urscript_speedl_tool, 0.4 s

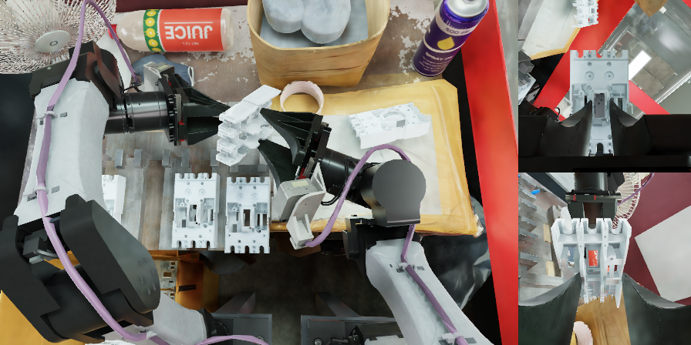R -27 484 180, -93 -8 36, 28 -79 54, 47. L -82 502 210, 88 41 24, 19 -77 61, 20. Camera 706, -7 97 23, 100 7 0

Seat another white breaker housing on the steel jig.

speedl(in_tool([-0.001, -0.001, -0.003, 0.01, 0.00, 0.01]), a=5) # right
rq_move(116) # right
speedl(in_tool([0.001, 0.004, -0.001, -0.01, 0.00, 0.00]), a=5) # left
rq_move(255) # left
